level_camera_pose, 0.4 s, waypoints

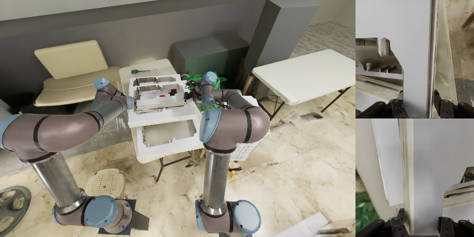R 66 817 813, -38 88 28, -93 -35 -14, 53. L -352 820 745, 32 92 21, -92 36 -15, 52. Camera 958, -2 79 62, 100 2 0
R517704453462588528407465486053 L412705436532592521408536485052

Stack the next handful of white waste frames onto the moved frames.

R529705419460588526408464481013 L426705397531592524408536481012
